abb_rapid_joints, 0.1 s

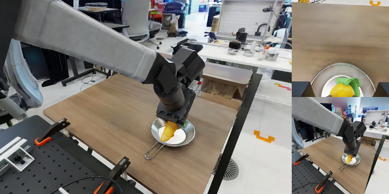R joints -18 139 107 -23 -16 -19, 549 -141 45, 61 10 -78, 12 -99 -3, 30. Camera 192 -316 394, 66 52 -54, 61 -79 -1
MoveAbsJ [-17.9,139.4,107.3,-22.5,-16.2,-19.3], vmax, fine, tool0;
g_MoveTo 29.5;

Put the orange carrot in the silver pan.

MoveAbsJ [-17.4,141.5,107.9,-19.7,-15.6,-18.5], vmax, fine, tool0;
g_MoveTo 56.3;
